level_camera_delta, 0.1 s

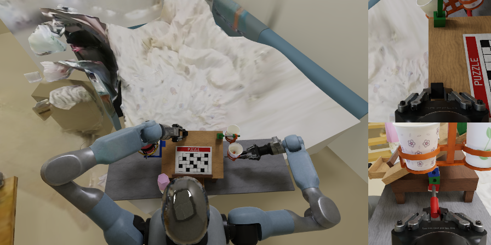R 296 1111 504, -87 50 -1, 1 4 100, 16. L -9 972 579, 50 76 42, -1 49 -87, 24. Camera 1296, -1 83 56, 100 2 0

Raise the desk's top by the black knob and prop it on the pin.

R495500503500500500484 L501497498500500500476
